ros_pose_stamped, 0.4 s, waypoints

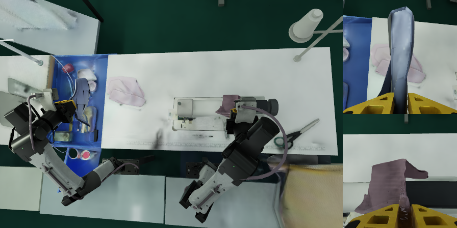R 251 -332 399, 73 1 -69, 1 -100 0, 8. L 282 303 392, 70 -17 -69, -3 -98 21, 9. Camera 137 -209 1151, 13 15 -98, 3 -99 -14
right_pose: {position: {x: 0.2507, y: -0.3315, z: 0.3990}, orientation: {x: -0.918, y: -0.003, z: -0.396, w: 0.004}}
right_gripper: {position: 0.0084}
left_pose: {position: {x: 0.2816, y: 0.3025, z: 0.3920}, orientation: {x: 0.919, y: 0.026, z: 0.379, w: 0.103}}
left_gripper: {position: 0.0088}

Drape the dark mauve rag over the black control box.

right_pose: {position: {x: 0.2525, y: -0.3335, z: 0.3964}, orientation: {x: -0.920, y: 0.000, z: -0.392, w: 0.005}}
right_gripper: {position: 0.0000}
left_gripper: {position: 0.0000}
